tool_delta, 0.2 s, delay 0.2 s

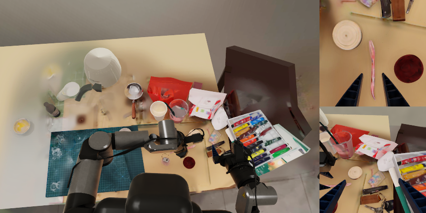R 288 1070 266, -19 56 81, 97 0 23, 101. L 112 1195 285, 33 94 9, 26 0 -97, 34. Camera 1246, 0 92 39, 100 0 0

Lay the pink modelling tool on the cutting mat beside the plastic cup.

L497500511500500500499
